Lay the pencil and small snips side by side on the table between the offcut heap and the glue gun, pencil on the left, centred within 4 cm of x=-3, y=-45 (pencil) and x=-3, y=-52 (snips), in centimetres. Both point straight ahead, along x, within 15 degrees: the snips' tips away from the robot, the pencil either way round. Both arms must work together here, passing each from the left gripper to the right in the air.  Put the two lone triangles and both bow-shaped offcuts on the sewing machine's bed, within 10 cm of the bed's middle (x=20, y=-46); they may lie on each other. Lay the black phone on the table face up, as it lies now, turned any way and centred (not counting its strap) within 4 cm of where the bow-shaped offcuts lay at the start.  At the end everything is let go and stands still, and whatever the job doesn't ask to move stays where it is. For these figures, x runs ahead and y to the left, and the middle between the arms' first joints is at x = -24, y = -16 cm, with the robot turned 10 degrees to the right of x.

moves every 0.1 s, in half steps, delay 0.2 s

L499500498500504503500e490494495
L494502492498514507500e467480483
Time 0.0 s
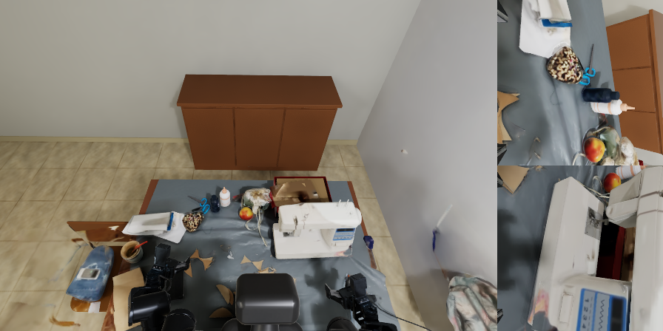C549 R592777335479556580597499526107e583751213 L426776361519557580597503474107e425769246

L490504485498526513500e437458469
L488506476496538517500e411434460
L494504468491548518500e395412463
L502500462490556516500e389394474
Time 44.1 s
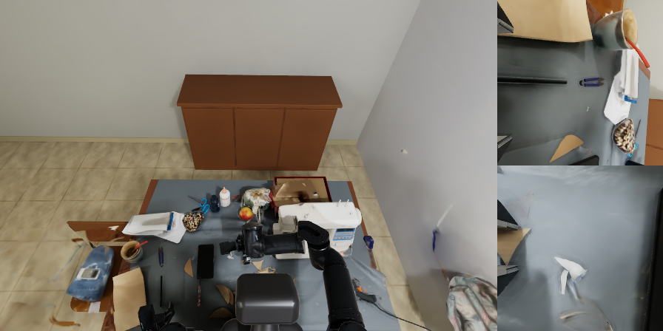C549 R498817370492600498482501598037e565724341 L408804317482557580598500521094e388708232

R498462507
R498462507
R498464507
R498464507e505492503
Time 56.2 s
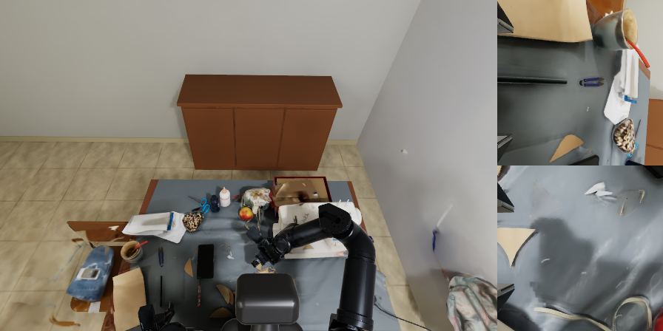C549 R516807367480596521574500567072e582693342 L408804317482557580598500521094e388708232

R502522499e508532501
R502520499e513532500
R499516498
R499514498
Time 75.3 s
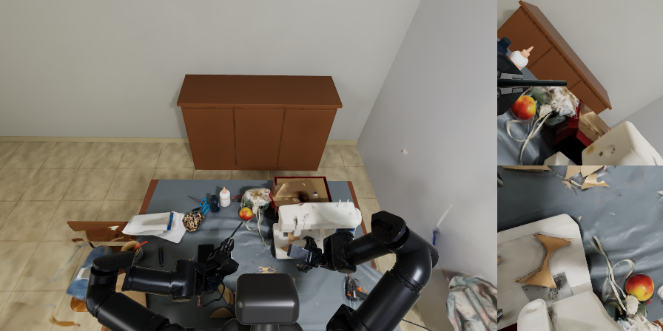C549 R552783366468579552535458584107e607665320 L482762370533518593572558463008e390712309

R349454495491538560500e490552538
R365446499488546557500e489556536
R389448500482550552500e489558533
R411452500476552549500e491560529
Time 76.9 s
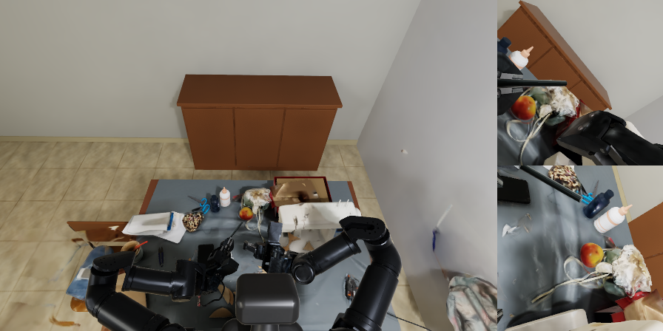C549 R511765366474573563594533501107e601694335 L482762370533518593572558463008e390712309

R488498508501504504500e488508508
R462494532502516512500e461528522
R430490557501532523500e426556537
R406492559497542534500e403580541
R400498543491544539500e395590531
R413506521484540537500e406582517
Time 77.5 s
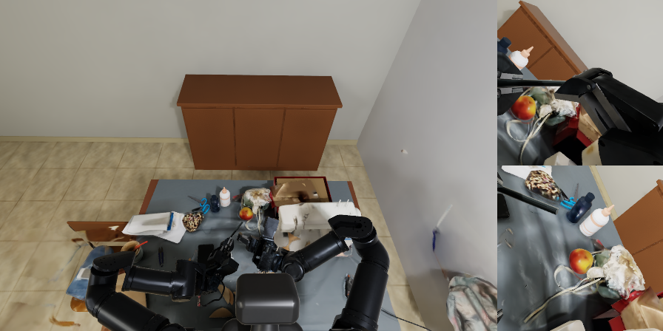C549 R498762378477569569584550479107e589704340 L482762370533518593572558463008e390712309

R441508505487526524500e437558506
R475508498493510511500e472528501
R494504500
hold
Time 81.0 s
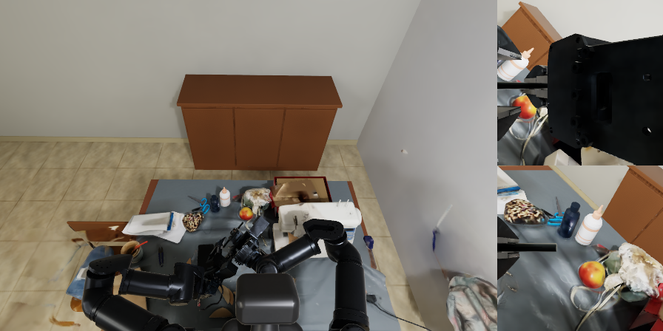C549 R488763379478570568572559463009e577714342 L481760365533518593572559463049e388712306

L498496486
L498496488
L498496488
L498496488
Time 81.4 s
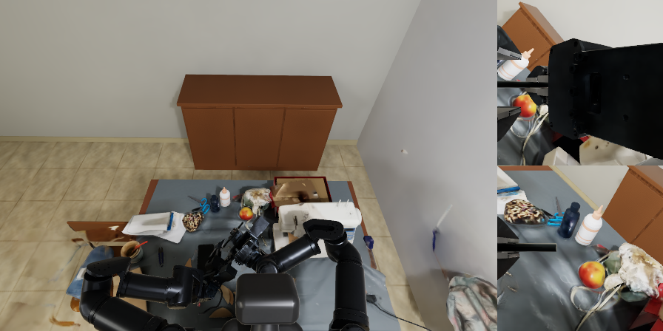C549 R488763379478570568572559463009e577714342 L481759362533518593572558463049e387712304

L498496491
L499498496
hold
hold
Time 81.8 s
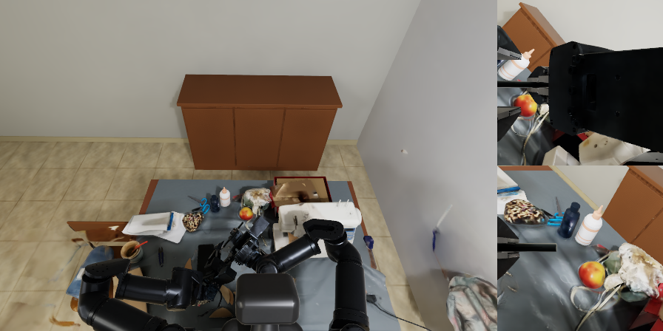C549 R488763379478570568572559463009e578713342 L481758361533518593572558463049e386712303

hold
R510504499500496494493e510488499
R534518497503484482493e531462500
R573540490504470468493e560428493
R615556478497464460493e582400482
R648562458486466462493e595386466
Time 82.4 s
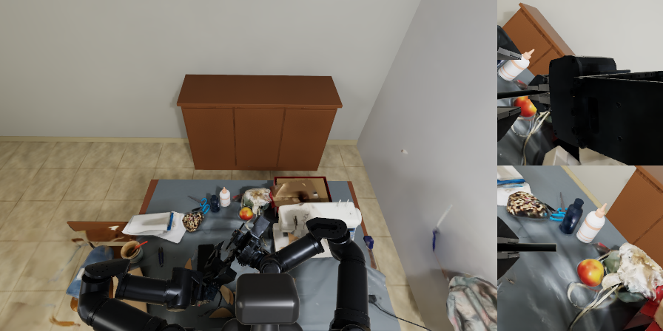C549 R494767378478572566582551473009e584706341 L480758361533518593572559463049e386712303

R658556436478474471493e596386452
R647544419472484482493e587402442
R613528420472492492493e571426445
R567510446482498500493e544454460
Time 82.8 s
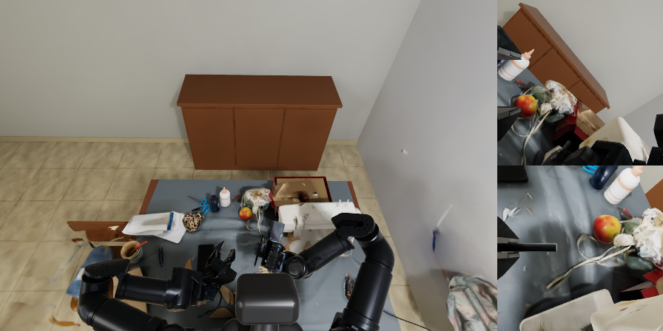C549 R522781364481585549594530485009e599689335 L481758361533518593572559463049e386712303

R529502478493500501493e518480482
R509500495
hold
R502502496
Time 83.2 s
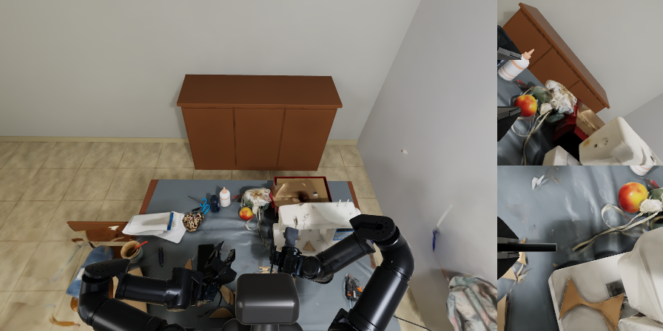C549 R530782358480589542594528484009e606681329 L481758361533518593572559463049e386712303

hold
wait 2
R509508498499498498493e502498499
R531530490496488493493e505496496
R563560478494478484493e509494492
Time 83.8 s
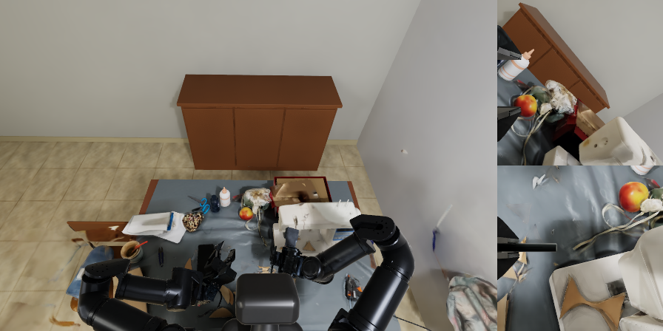C549 R530782357480589541595528485009e607681328 L481758361533518593572559463049e386712303

R598582464489474478493e512492490
R629594445482472473493e514490485
R650588432478472471493e515488484
R652574426475476471493e515488484
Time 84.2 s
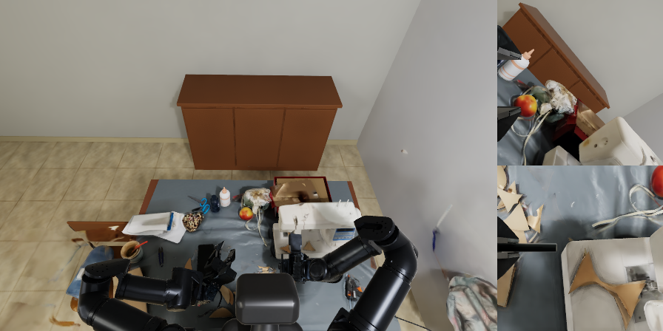C549 R546797349484594530599515503009e609679327 L481758361533518593572559463049e386712303

R634552433479482476493e512490487
R589530456487488485493e508494491
R541512483494496492493e505498496
R510502499
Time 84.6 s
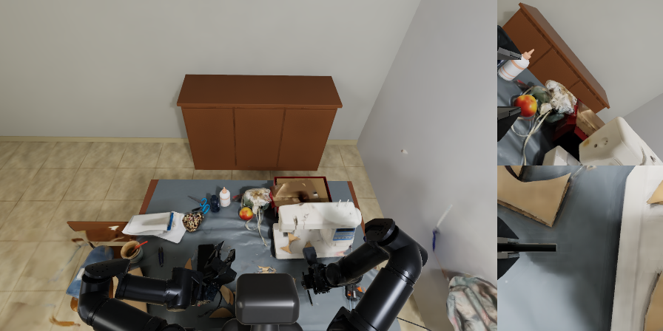C549 R571808336496599515599501517009e611677324 L481758361533518593572559463049e386712303

hold
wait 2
R500512503
R501524502
R502532499
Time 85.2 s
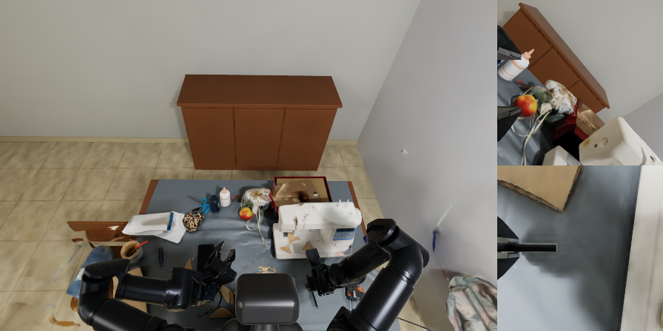C549 R572810336497599515599501517009e611679324 L481758361533518593572559463049e386712303

R502532496
R499530496
R499518496500500500514
R497508497500500500514
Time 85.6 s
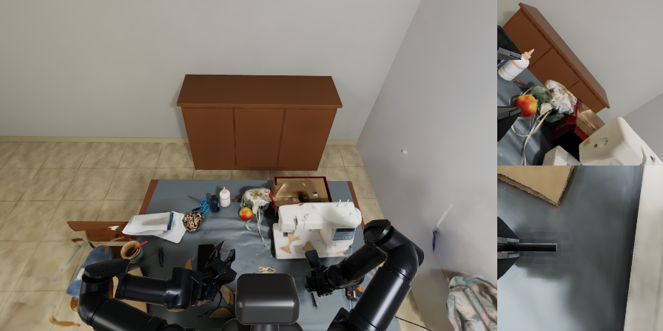C549 R573815336497599515599500516009e611682326 L481758361533518593572559463049e386712303

R499502498500500500512
hold
hold
hold
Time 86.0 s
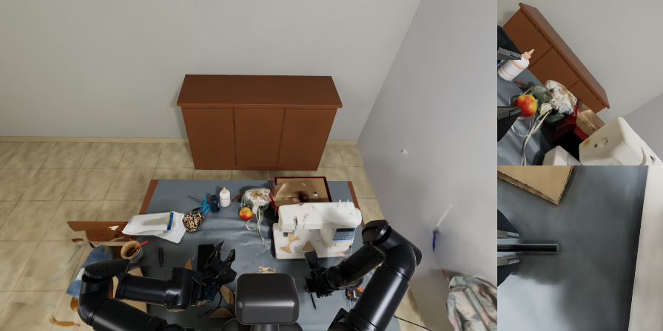C549 R572816336497599515599500516021e611684327 L481758361533518593572559463049e386712303

hold
R500490500500500500540
R500476500500500500540
R502468499500500500540
R503468500500500500540
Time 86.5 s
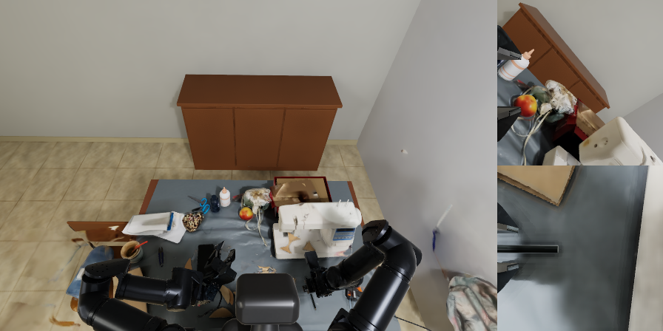C549 R572813335497599515599501517056e611681326 L481758361533518593572559463049e386712303

R503468503500500500540
R503468503502500499532
R501468502502500499518
R500468500500500500507
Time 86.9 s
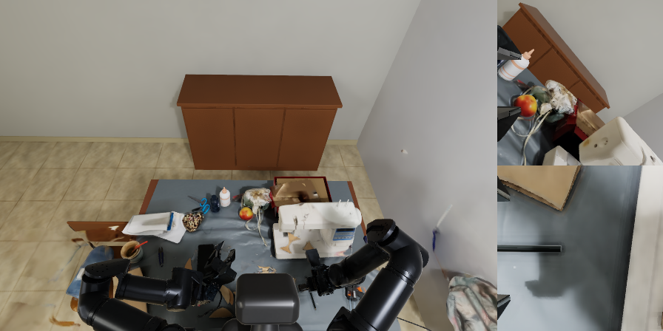C549 R572807336497599515599500517103e612676323 L481758361533518593572559463049e386712303

R501478502
R501490502
R502498499
hold
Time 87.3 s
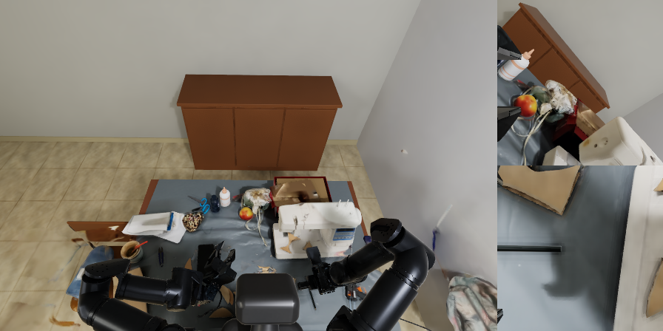C549 R572804336497599515599500517107e612673321 L481758361533518593572559463049e386712303

hold
L484508506496496501500e496496493
L440534525487484503500e487490472
L378562549479470503500e475484443
L321584558473454496500e466484414
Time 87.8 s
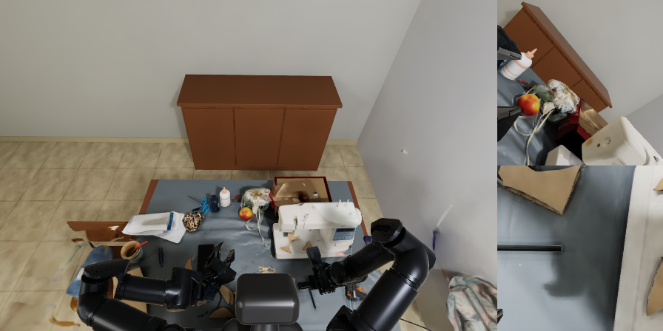C549 R572804336497599515599500517107e612673321 L476762362530522593573558463049e384711299

L278592550470442486500e468494391
L261596528468436475500e473510376
L264594504474432464500e486530373
L289598478482432455500e500546379
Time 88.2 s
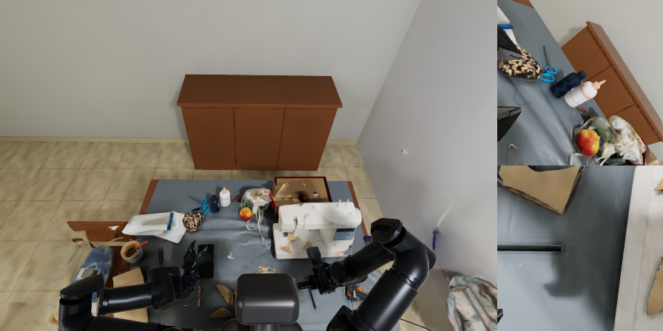C549 R572804336497599515599500517107e612673321 L437780371500542591589542480049e380711281

L330598467490436448500e513566392
L376584466497446453500e521570414
L424564473501462465500e522556442
L457540484502476477500e515538469
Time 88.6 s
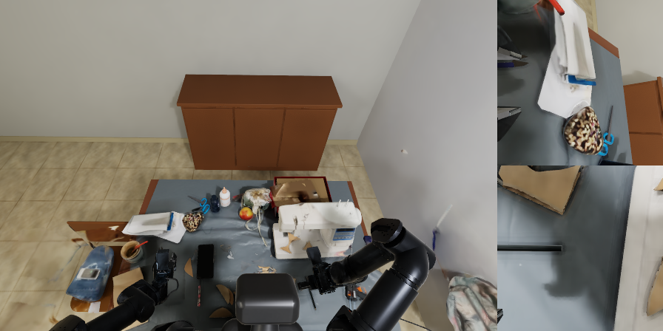C549 R572804336497599515599500517107e612673321 L403800365480555581598510517049e380719262

L482516494502490490500e508516488
L494500502
hold
hold
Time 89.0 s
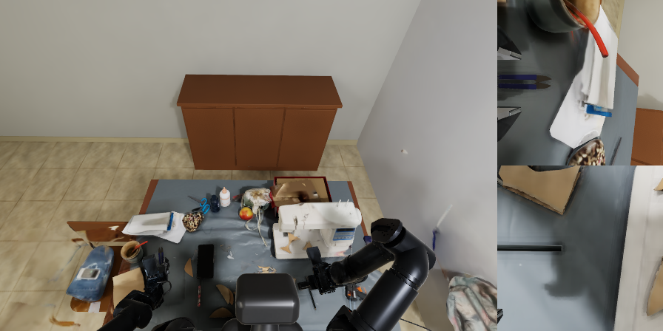C549 R572804336497599515599500517107e612673321 L399805362478557579596500527049e382725256

L497498503
L497498503
hold
hold
hold
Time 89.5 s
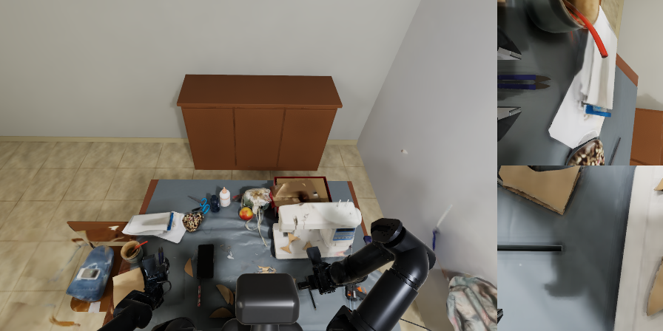C549 R572804336497599515599500517107e612673321 L398805362478556579596500527049e383727256

L493522519
L487546537500504500500
L492542531
L497530515
L503520503
L500514500
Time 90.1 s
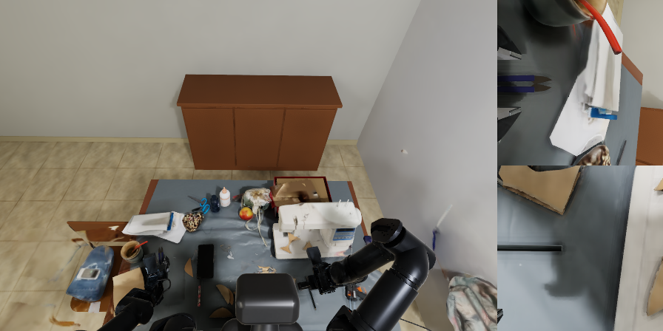C549 R572804336497599515599500517107e612673321 L397813367479556580597500525049e384732259

L500506500500500500460
L500504500500500500460
L500502500500500500469
L500502500500500500488
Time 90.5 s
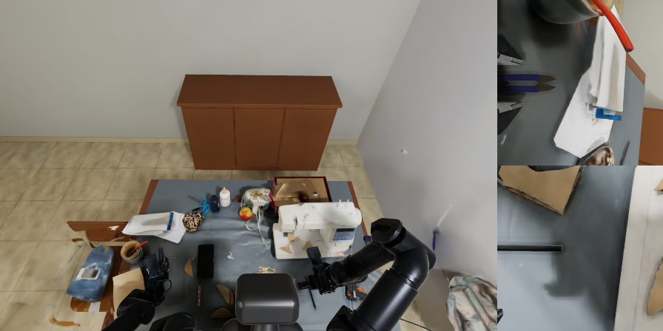C549 R572804336497599515599500517107e612673321 L397814367479556580597500526019e385734259

L500502500498500501490
L500502500497500500490
L500502497499500498490
L506458479
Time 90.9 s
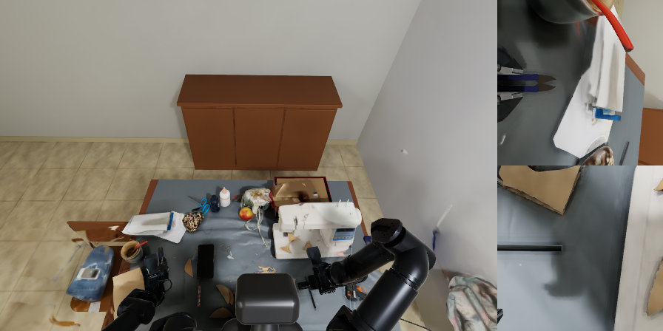C549 R572804336497599515599500517107e612673321 L397814367479556580597500526019e384732259

L509418461
L514434473
L510482481
L503500492
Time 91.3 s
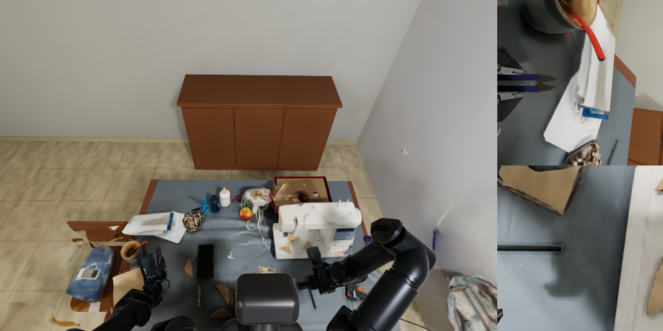C549 R572804336497599515599500517107e612673321 L398803363479556580597500526019e381724258

hold
hold
hold
L508492506500504506490e497494508
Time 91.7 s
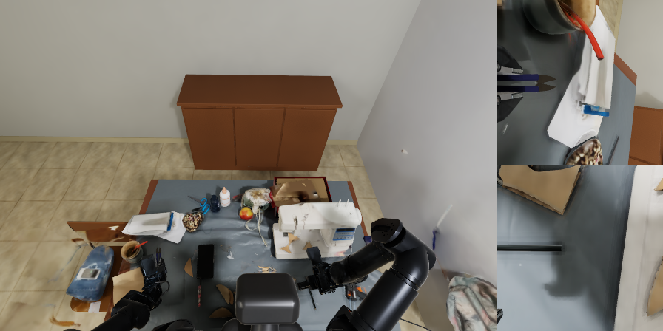C549 R572804336497599515599500517107e612673321 L398803362479556580597500526019e380720259

L525474520500516516490e492478528
L558446540502532530490e486460554
L596428554504544541490e486450583
L642418558509554548490e493450606
L686412552516562547490e504458622
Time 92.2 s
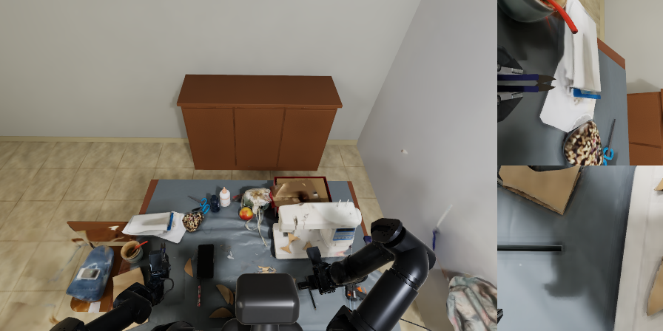C549 R572804336497599515599500517107e612673321 L411792371484550585597525503019e379714272

L724414532522566539490e519474631
L742414506529566531490e532492630
L738414483532560520490e543508621
L711418464532550507490e544520601
